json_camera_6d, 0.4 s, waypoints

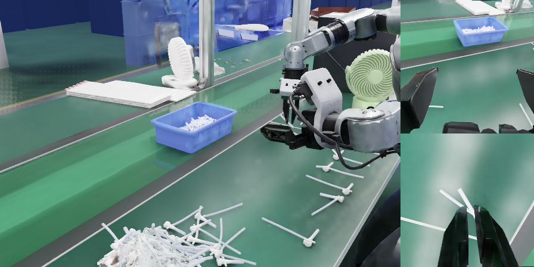R 236 -37 1062, -3 97 22, -95 -10 30, 6. L 147 -15 699, -50 -8 86, 85 -24 47, 82. Camera 420, 0 -92 -39
{"right": {"position": [0.236, -0.037, 1.062], "rotation": [-0.310, 0.202, -0.929, -0.950, -0.100, 0.295], "gripper": 0.006}, "left": {"position": [0.147, -0.015, 0.699], "rotation": [-0.173, -0.966, -0.191, 0.848, -0.245, 0.471], "gripper": 0.082}}

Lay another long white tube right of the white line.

{"right": {"position": [0.261, -0.054, 1.110], "rotation": [-0.488, 0.177, -0.855, -0.870, -0.174, 0.461], "gripper": 0.000}, "left": {"position": [0.147, -0.016, 0.699], "rotation": [-0.173, -0.966, -0.190, 0.848, -0.244, 0.471], "gripper": 0.082}}
